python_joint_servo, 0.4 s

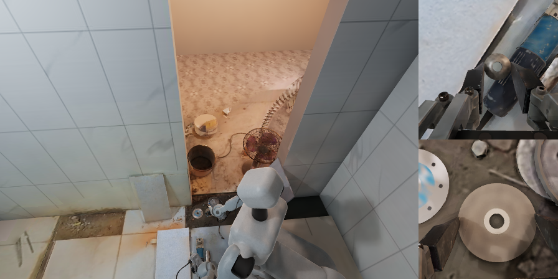R joints -51 61 -29 74 88 3 54, 398 -238 -22, 40 -23 -89, -50 -86 0, 78. L joints 48 -23 49 -119 -72 14 -40, 267 199 134, 43 -16 -89, -35 -94 0, 27. Camera -31 517 1768, 35 -60 -72, -87 -50 0
right.servo_j([-0.883, 1.067, -0.511, 1.295, 1.534, 0.051, 0.937])
right.gripper.move(0.078)
left.servo_j([0.843, -0.404, 0.854, -2.070, -1.258, 0.252, -0.706])
left.gripper.move(0.027)

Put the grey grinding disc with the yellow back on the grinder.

right.servo_j([-0.883, 1.052, -0.507, 1.333, 1.546, 0.037, 0.966])
right.gripper.move(0.062)
left.gripper.move(0.012)
